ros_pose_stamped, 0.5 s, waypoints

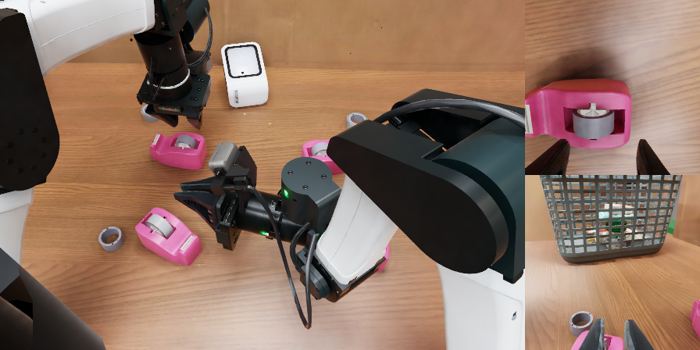R 283 85 121, 28 96 -1, 96 -28 -1, 12. L 455 113 96, 16 -3 -99, -16 -99 0, 40. Camera -22 -31 545, 63 1 -78, 2 -100 0
right_pose: {position: {x: 0.2831, y: 0.0848, z: 0.1211}, orientation: {x: -0.571, y: -0.425, z: -0.559, w: 0.426}}
right_gripper: {position: 0.0122}
left_pose: {position: {x: 0.4550, y: 0.1131, z: 0.0956}, orientation: {x: 0.994, y: -0.078, z: 0.080, w: 0.007}}
left_gripper: {position: 0.0402}

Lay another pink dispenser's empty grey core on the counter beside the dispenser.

right_pose: {position: {x: 0.2823, y: 0.0844, z: 0.1216}, orientation: {x: -0.569, y: -0.425, z: -0.560, w: 0.426}}
right_gripper: {position: 0.0121}
left_pose: {position: {x: 0.4528, y: 0.1209, z: 0.0737}, orientation: {x: 0.996, y: -0.072, z: 0.058, w: 0.002}}
left_gripper: {position: 0.0391}
